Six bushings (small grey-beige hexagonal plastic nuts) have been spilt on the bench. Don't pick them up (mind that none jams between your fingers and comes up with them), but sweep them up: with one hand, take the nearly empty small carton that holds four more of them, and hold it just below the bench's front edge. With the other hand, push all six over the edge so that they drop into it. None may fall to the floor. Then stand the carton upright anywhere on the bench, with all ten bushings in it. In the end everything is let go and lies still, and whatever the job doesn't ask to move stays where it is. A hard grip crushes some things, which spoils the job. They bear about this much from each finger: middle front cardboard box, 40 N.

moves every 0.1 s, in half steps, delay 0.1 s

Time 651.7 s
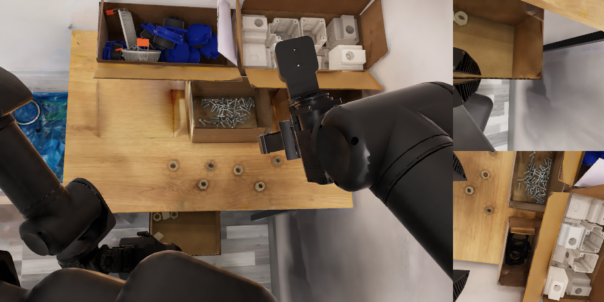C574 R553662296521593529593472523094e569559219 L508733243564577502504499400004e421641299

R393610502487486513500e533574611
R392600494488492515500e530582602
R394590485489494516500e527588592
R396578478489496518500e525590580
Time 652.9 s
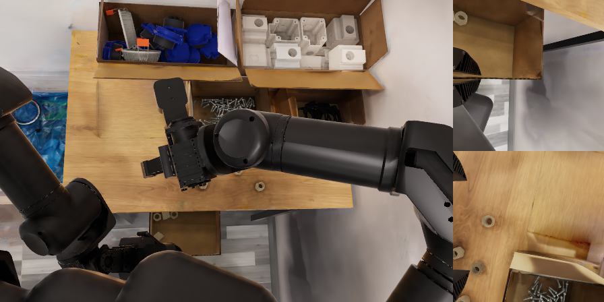C574 R505701288495599511596502527094e581605260 L508733243564577502504499400004e421641299

R485506492e502522506
R492502496e501510502
hold
hold
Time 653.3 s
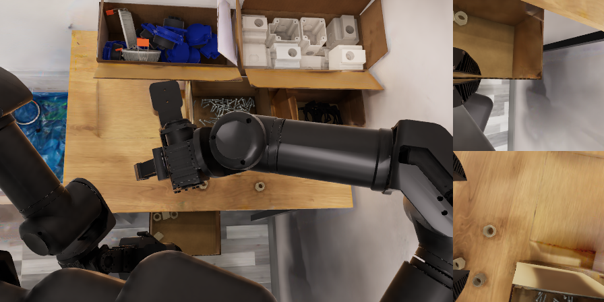C574 R502702286493599509597504526094e581609261 L508733243564577502504499400004e421641299

hold
hold
R499508509503504501460
R498514520505506503460
R501520521505506503460e515550506
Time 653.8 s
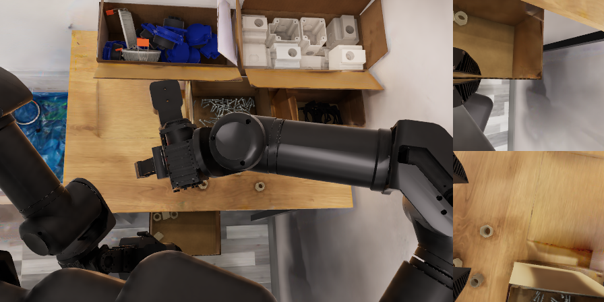C574 R502702288493599511597504525083e581610261 L508733243564577502504499400004e421641299

R501520523505506503460e516560505
R496516518503506503460
R496512520505506503462
R499514523507506502475e507538502
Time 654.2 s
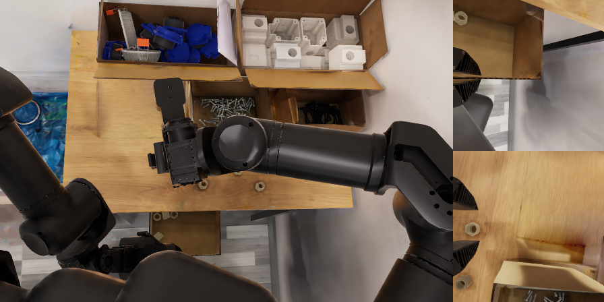C574 R502706292492599515598504521029e583618262 L508733243564577502504499400004e421641299

R501520523507506502488e509548501
R497520522505508503500
R498514520504506501500
R500520513
